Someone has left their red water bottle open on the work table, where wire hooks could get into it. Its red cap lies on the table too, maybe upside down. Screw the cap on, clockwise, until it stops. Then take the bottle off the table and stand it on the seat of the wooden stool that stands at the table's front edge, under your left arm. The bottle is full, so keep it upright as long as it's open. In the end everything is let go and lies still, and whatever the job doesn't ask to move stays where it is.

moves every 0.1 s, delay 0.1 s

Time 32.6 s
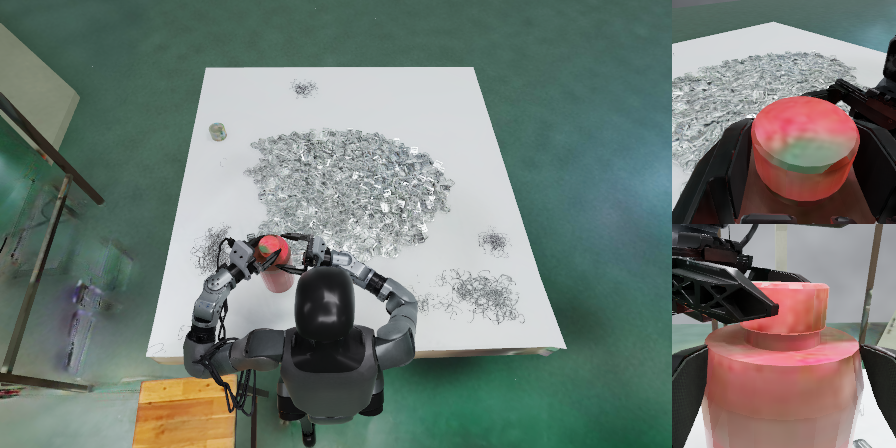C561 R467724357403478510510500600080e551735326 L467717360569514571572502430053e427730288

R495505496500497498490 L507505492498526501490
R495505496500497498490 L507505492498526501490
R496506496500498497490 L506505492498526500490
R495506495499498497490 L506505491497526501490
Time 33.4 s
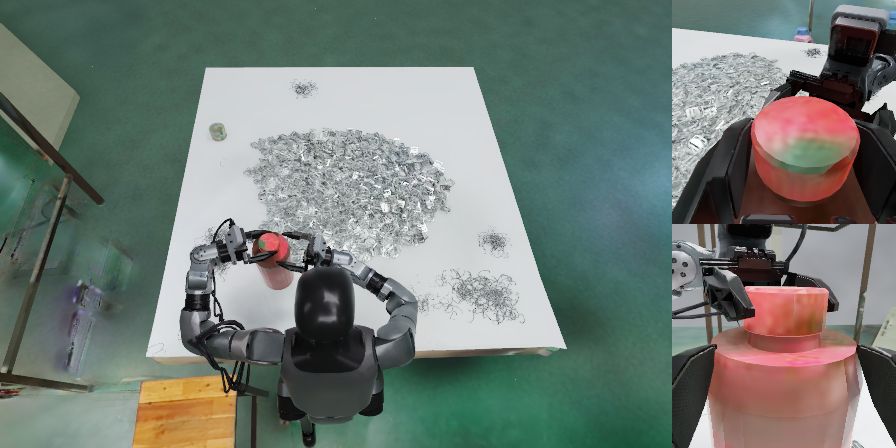C561 R468723359403477511512499599076e552735326 L467717360594515532532502405053e425724301

R509510491499496497507 L502502489498510501490
R522513490499497497505 L500501491497507501490
R534511492 L496500495496503500490e497491498
R532503493 L497500497497502500490e497491497
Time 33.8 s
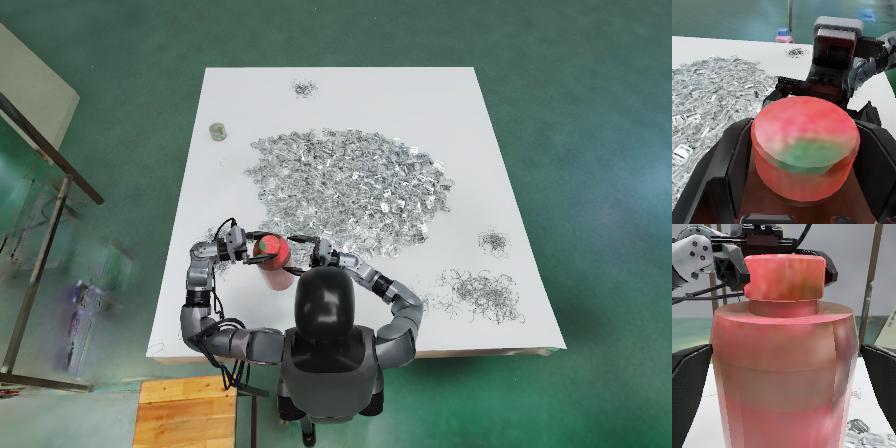C561 R474729357402482509509500600082e556735323 L468717358596515523523503403053e425723302

R525496495501498503500e513504486 L498501498
R512495497501498502500e504504492 L500501498
R505496499 L500501497
R499497498 L500501497
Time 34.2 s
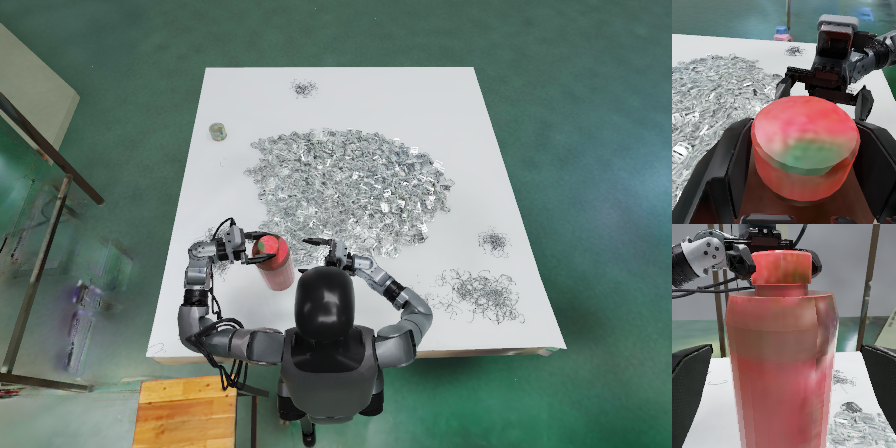C561 R482729356402480509509501600082e561736319 L467717358596515522522503402053e425721302

R499498498 L500501497
R499499499 L500501498
R499499499 L500501498
L500501498
L500501498
L500501498
L500501498
hold
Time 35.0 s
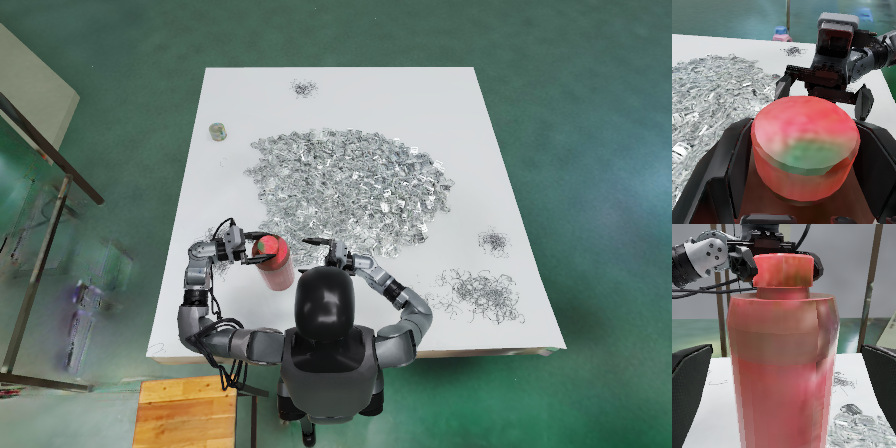C561 R482729356402480508508500600082e561736319 L467717357596515522522502402053e425721302

hold
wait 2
L501494499501500499490
L501487499504501498490
L502477499507501497490
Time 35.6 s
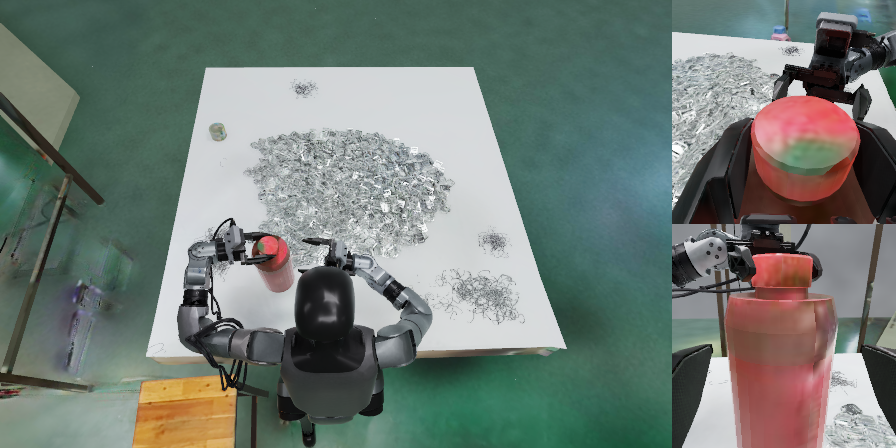C561 R482729356402480508508500600082e561736319 L467717357596515521521500402053e425721302

L503467500510501495490
L501457500511498495490
L500447500513496495490
L484443504515488497490
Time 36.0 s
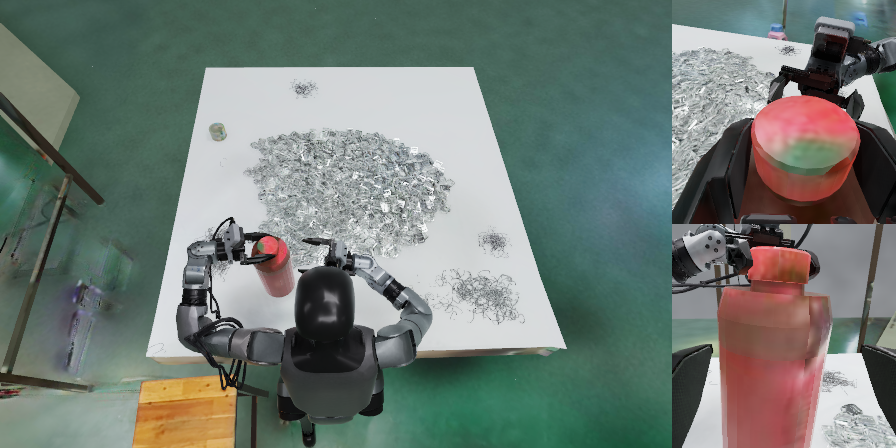C561 R482729356402480508508500600082e561736319 L467715356596516522523495403053e424719301

L469447507514481497490
L453457511513475497490
L445461514515471497490
L440462513517470499490
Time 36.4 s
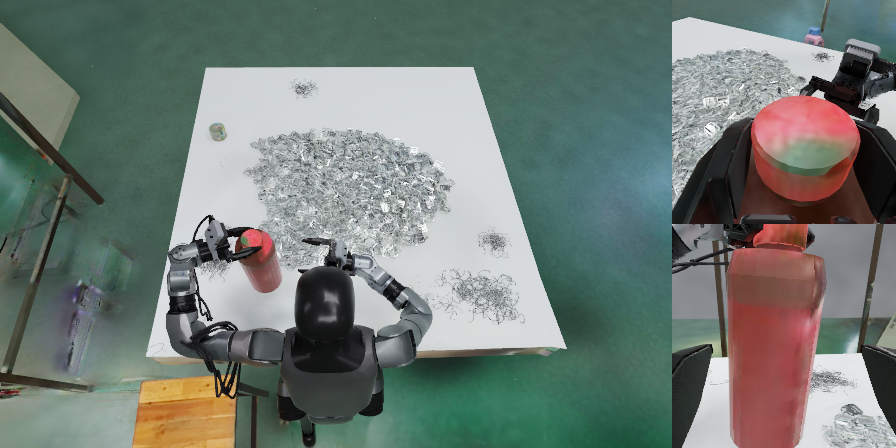C561 R482729356402480508508500600082e561736319 L456708359589517543544495411053e423715297

L438465511516470501490
L439466502516471502490
L440468495515471503490
L440470483514470504490
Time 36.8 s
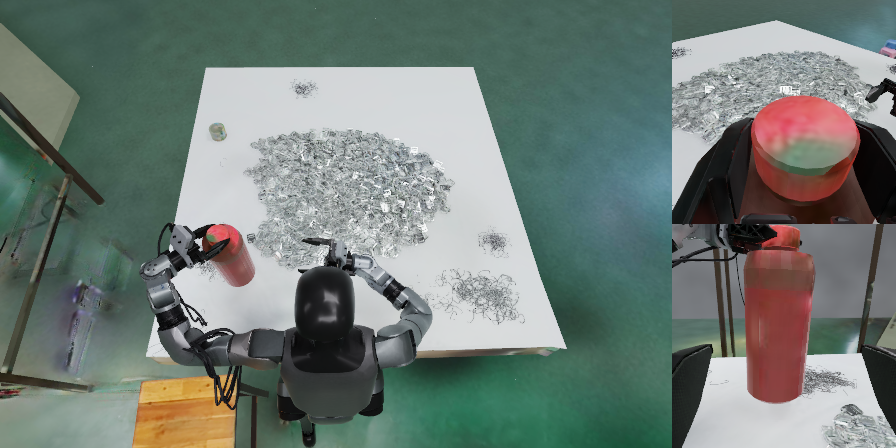C561 R482729356402480507508500600082e561736319 L433706361567516572574497433053e423717291

L440470474513470505490
L442471462513471506490
L444471454513472507490
L448473446512472508490
